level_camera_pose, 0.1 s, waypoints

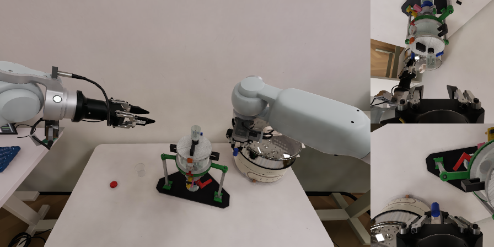R 198 528 462, 11 97 23, -91 0 42, 18. L -111 315 405, 75 50 43, -50 0 87, 48. Camera 833, -1 65 76, 100 1 0
R550632366511597523409500542018 L472579351575550543450500587048

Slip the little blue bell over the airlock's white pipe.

R540620367513596524411501545000 L472579351575550543450500587049
